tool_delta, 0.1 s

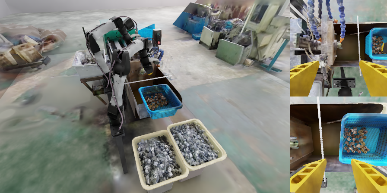R 25 536 948, 25 96 7, 32 -1 -95, 55. L -98 432 1165, 45 88 14, 31 -1 -95, 93. Camera 1490, 0 64 77, 100 0 0

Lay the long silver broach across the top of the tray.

done
